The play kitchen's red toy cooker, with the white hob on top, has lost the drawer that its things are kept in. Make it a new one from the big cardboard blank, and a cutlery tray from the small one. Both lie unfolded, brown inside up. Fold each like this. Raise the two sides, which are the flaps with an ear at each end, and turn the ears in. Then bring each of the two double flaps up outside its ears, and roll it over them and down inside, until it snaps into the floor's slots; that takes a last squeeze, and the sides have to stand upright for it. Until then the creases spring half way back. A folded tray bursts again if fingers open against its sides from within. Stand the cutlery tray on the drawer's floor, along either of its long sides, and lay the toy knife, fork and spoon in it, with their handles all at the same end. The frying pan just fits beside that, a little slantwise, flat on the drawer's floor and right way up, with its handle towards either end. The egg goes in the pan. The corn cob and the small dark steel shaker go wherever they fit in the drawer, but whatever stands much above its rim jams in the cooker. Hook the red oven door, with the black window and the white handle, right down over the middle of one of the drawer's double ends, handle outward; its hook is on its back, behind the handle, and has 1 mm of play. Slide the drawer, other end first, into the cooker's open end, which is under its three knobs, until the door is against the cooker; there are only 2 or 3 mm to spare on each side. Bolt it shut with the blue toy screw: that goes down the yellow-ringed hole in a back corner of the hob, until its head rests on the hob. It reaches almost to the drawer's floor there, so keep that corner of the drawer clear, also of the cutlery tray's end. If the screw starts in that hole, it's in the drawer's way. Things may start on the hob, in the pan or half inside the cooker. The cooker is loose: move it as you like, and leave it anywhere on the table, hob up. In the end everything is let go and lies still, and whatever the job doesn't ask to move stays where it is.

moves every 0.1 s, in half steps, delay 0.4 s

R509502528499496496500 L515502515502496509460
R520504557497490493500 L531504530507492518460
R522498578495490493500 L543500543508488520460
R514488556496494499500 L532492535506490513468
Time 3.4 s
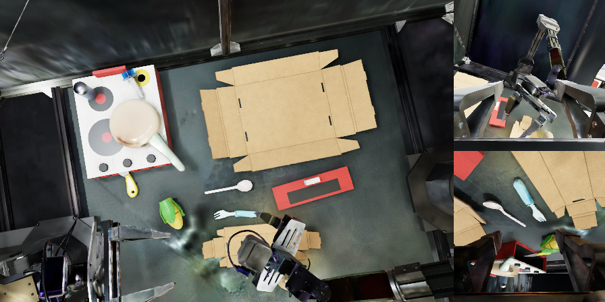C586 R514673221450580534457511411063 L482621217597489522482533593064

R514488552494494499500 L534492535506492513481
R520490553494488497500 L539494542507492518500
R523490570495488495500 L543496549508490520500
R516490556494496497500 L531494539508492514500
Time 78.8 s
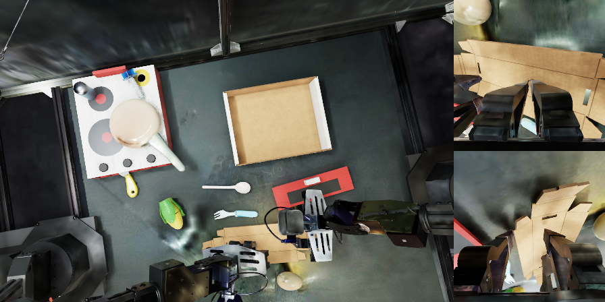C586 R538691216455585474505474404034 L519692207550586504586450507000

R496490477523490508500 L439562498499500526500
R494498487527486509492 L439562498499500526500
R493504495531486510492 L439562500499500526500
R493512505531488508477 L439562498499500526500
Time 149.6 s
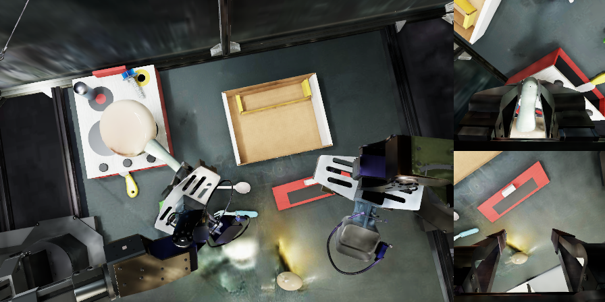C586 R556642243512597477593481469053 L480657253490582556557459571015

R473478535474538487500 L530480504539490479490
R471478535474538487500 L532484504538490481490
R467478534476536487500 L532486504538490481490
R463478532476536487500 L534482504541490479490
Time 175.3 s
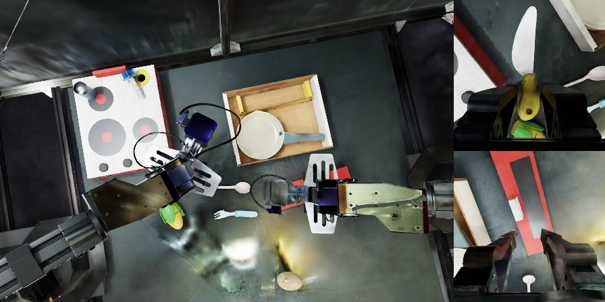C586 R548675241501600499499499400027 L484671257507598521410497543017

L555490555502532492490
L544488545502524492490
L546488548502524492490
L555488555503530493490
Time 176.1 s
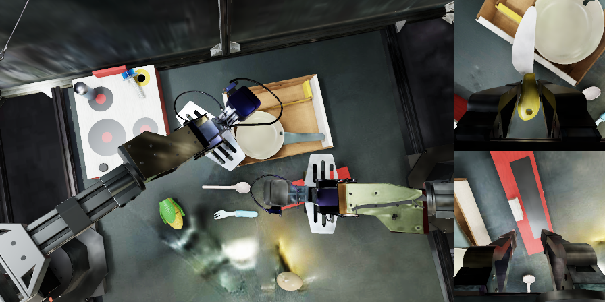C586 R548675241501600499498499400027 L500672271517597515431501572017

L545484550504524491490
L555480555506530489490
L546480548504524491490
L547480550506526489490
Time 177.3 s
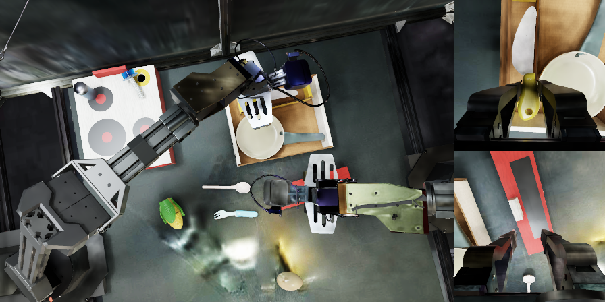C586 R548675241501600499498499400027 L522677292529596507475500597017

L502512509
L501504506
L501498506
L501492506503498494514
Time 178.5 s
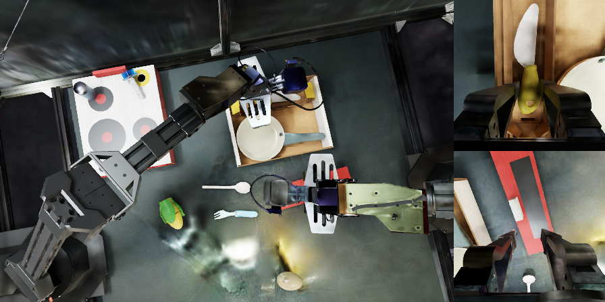C586 R548675241501600499498499400027 L524689294532595507479500598022

L501472506
L501464504
L501446504
L503424505
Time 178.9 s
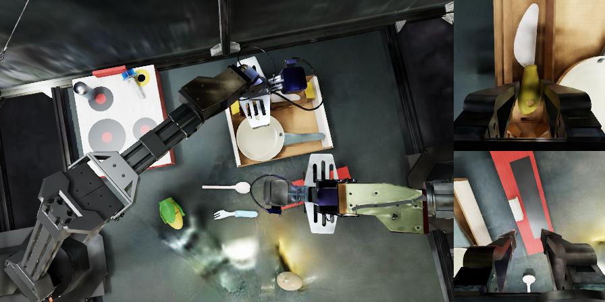C586 R548675241501600499498499400027 L524689294532594507479500598022

L481404504503498494524
L455396501506494491524
L431424501506490491514
L420460501506490491500
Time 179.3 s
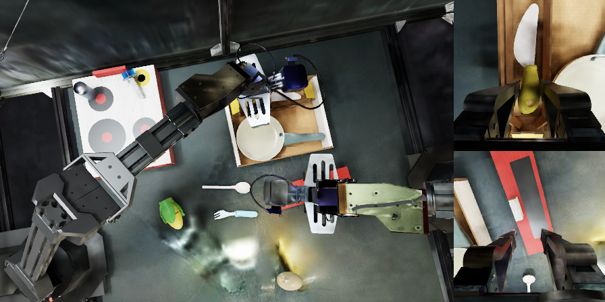C586 R548675241501600499498499400027 L523684294532595507479500598022

L417486496503492493500
L440494496501494494500
L442496495501494494500
L434498491503494493500
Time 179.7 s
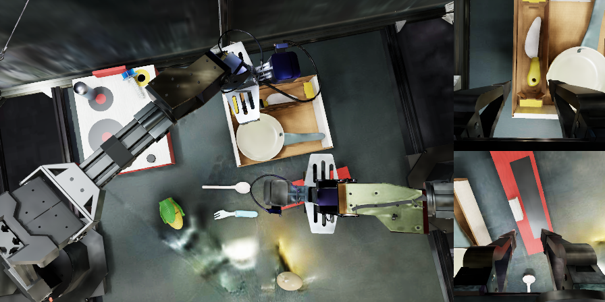C586 R548675241501600499498499400027 L515668294536593511476498597045

L424494493503492493500
L442496497501492494500
L440498496501492494500
L434502491501494494500
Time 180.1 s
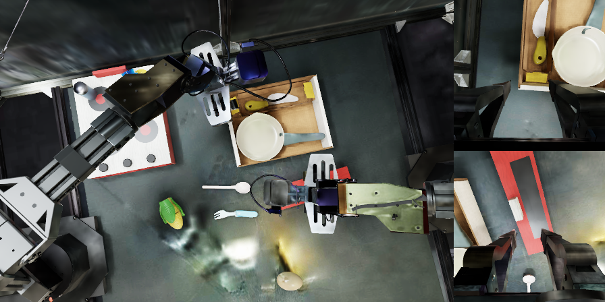C586 R548675241501600499498499400027 L503665293540591514473497596045

L424498493502492492500
L441502499501494494500
L442502497499494494500
L434504493499494494500
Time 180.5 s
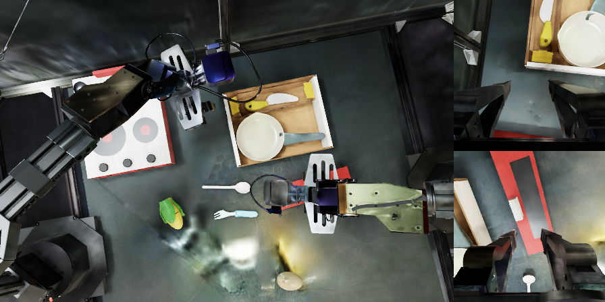C586 R548675241501600499498499400027 L491662292544588518469496595045

L422502493500492492500
L440506496499492494500
L442506495499492494500
L436506492497492493500
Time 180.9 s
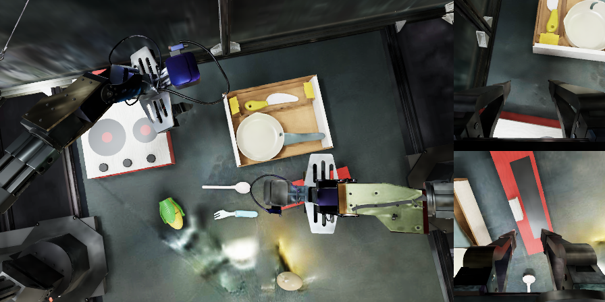C586 R548675241501600499498499400027 L479660291547586522466495594045

L426504494498492491500
L440508496497492493500
L442508493495492493500
L437508490496494491500
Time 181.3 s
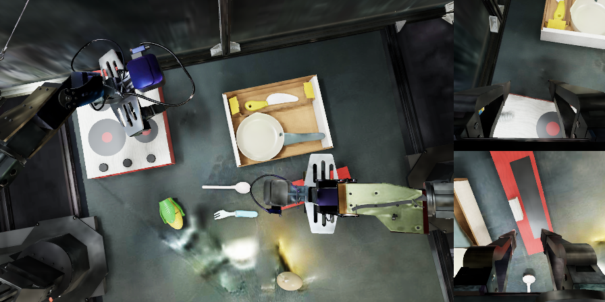C586 R548675241501600499498499400027 L467657291550583526462494592045

L424506491496494491500
L442508495495494493500
L444510493496494491500
L438508492496494491500
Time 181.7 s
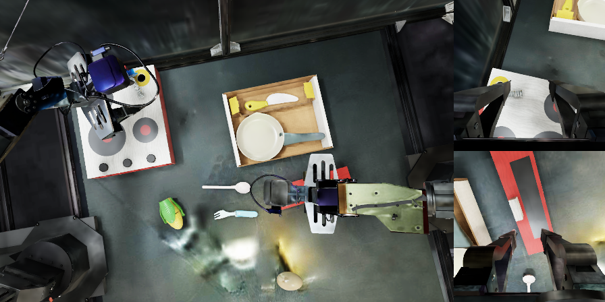C586 R548675241501600499498499400027 L455655290553579530458494591045

L426508492494492489500
L442510495494492491500
L454510495494496491500
L462512495493498493500
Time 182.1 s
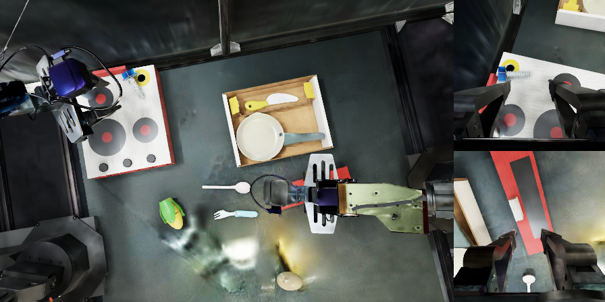C586 R548675241501600499498499400027 L444653289556576533456493589045

L465512493493496493500
L469512494493496493500
L476514497493498493500
L482516497491500494500
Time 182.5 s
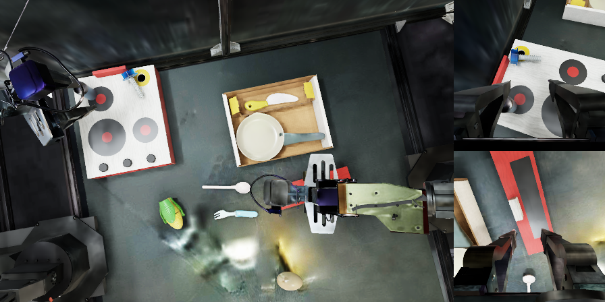C586 R548675241501600499498499400027 L432651289557573536452494588045

L484516497491500494500
L486516499493500495500
L485516501495498495500
L485516501493498495500
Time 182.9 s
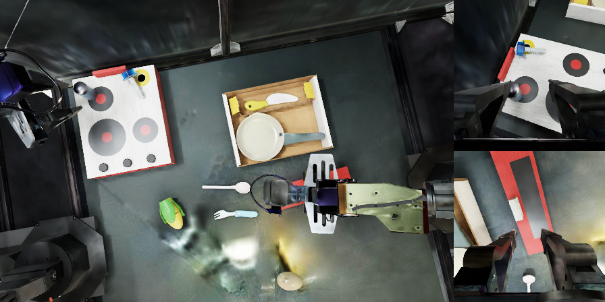C586 R548675241501600499498499400027 L426650288558572538450495587045

L492516500493500495500
L498518500493500495500
L502518502493500497500
L502518502493500497500
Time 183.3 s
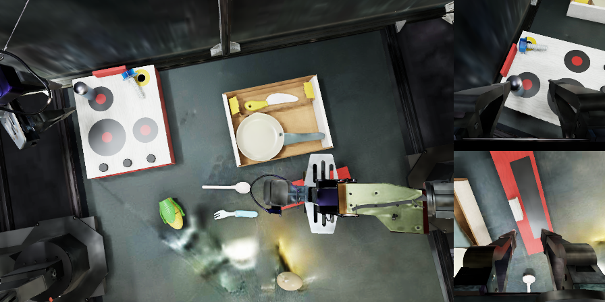C586 R548675241501600499498499400027 L423650287559571538450495586045

L502518500493500497500
L502518500493500497500
L502514502493500497500
L502510500
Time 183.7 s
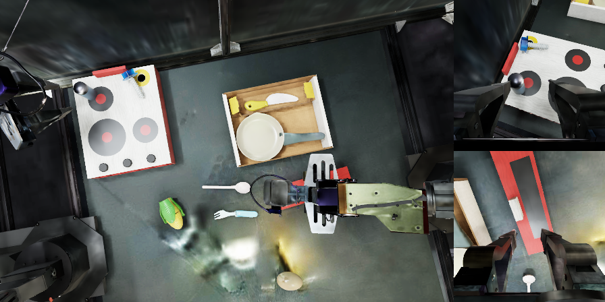C586 R548675241501600499498499400027 L422650287559571539450495586045

L500504502
hold
hold
hold
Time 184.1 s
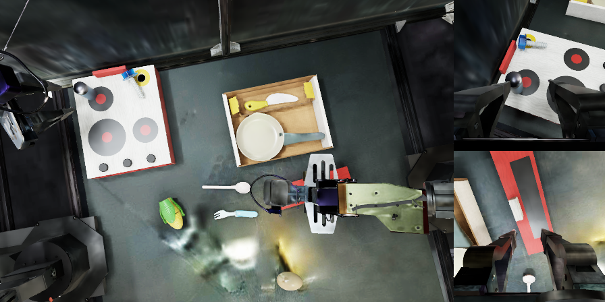C586 R548675241501600499498499400027 L423652287560571536450498587045

hold
hold
hold
hold
R489490524500514500500
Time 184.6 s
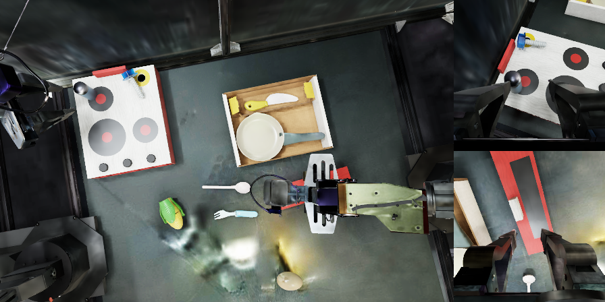C586 R548675241501600499498499400027 L423652287561571536450499587045

R478482549500528500500
R468484569500538500500
R467492577500540500500
R475498554500528500500
R475500554498526500500
R470500559498530500500
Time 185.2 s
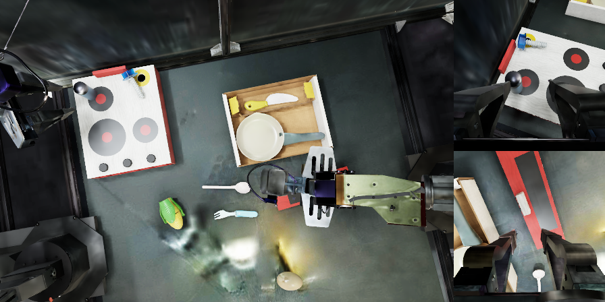C586 R545673246500600499488499401027 L423652287561571536450499586045

R476498550500526500500
R475498556500528500500
R470498561498530500500
R478498551498524500500
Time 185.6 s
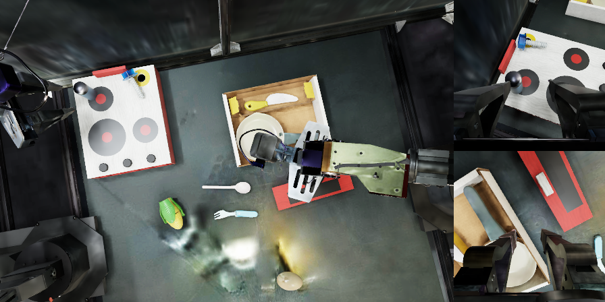C586 R540673257500600499470499405027 L423652287561571536450499586045

R490496531500560500500
R495498507500594498500
R496498497500614498500
R498498498500618498500
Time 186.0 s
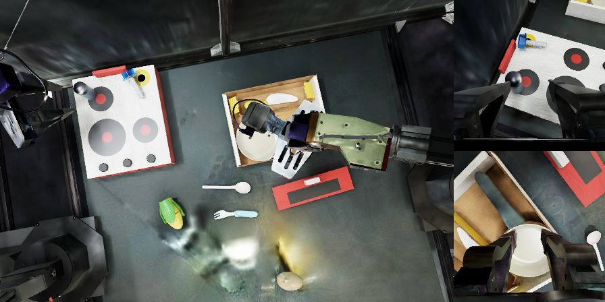C586 R536673267501600498453499412027 L423652287561571536450499586045

R498496500500618498500
R500496500500618498500
R500496500500618498500
R502496500502618498500
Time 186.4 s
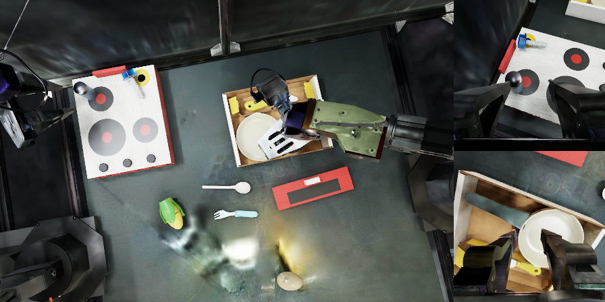C586 R535673269501600498411500454027 L423652287561571536450499586045

R504496501502618498500
R504498501500618498500
R495496527500586498500
R482496553500554500500
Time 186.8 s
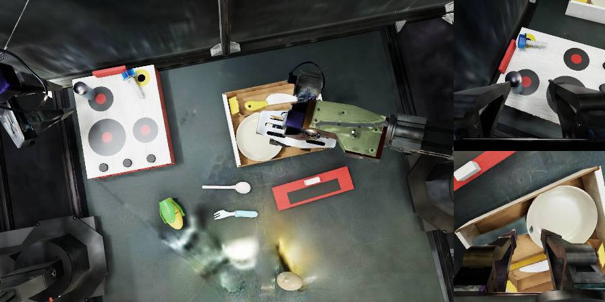C586 R535673269501600498405502531027 L423652287561571536450499586045

R484496554500530500500
R482498560500528498500
R473498564500530498500
R478500551500524498500
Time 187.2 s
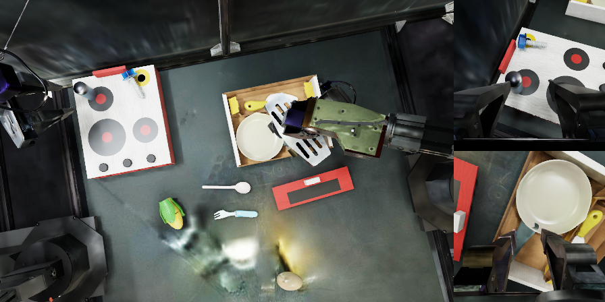C586 R533673271500600498442502582027 L423652287561571536450499586045

R481502555500526498500
R479506555498526498500
R480504551498524498500
R488516539500518498500
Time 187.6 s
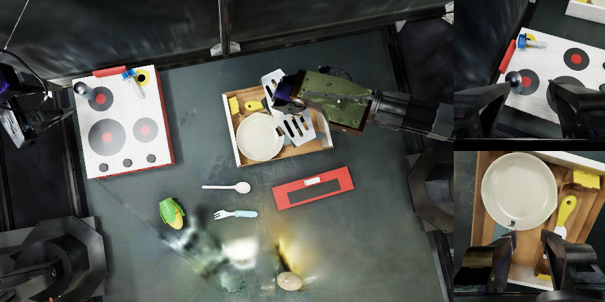C586 R529673281500600498458502591027 L423652287561571536450499586045

R494522521500512500500
R496524509500508500500
R498520508
R499516506
